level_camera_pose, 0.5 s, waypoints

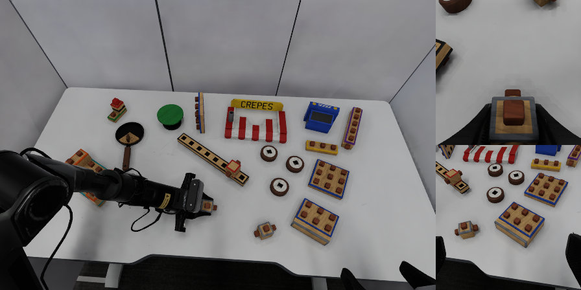R 260 469 64, -15 53 83, 99 10 12, 99. L -29 671 256, 73 68 8, -15 27 -95, 31. Camera 695, 0 83 56, 100 0 0
R565617266485553583599510512099 L493668314573568508485527405031

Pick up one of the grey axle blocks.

L479661336538580547477558422000
